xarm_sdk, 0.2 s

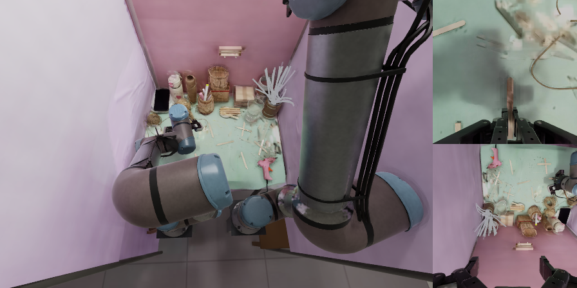R 384 -233 724, 48 0 -88, 1 100 1, 88. L 367 124 46, 0 0 -100, 100 -2 0, 9. Camera -91 3 999, 44 -4 -90, -3 -100 2
right.set_servo_cartesian([384.5, -233.0, 724.1, 179.4, 28.8, 178.9])
right.set_gripper_position(850)
left.set_servo_cartesian([367.4, 123.7, 46.5, 179.9, 0.1, 88.7])
left.set_gripper_position(88)

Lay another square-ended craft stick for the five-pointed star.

left.set_servo_cartesian([319.1, 62.8, 43.7, 179.8, 0.1, 114.8])
left.set_gripper_position(81)
